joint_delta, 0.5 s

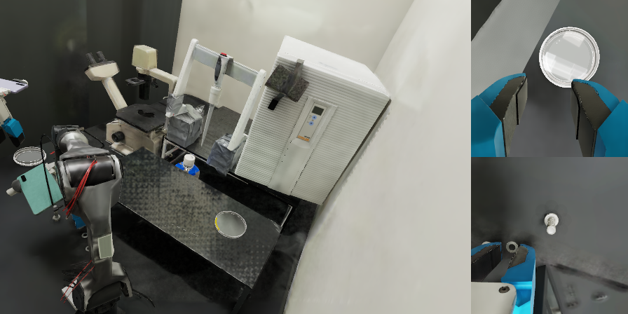R joints 61 94 -69 4 67 36, 172 -13 27, 1 0 -100, 40 92 1, 24. L joints 22 67 -64 3 69 132, 250 382 97, 27 13 -95, 39 -92 -1, 44. Camera -242 -525 782, 82 19 -54, 38 -88 27

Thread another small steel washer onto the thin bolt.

R494500526502476492501 L500500500500500500499
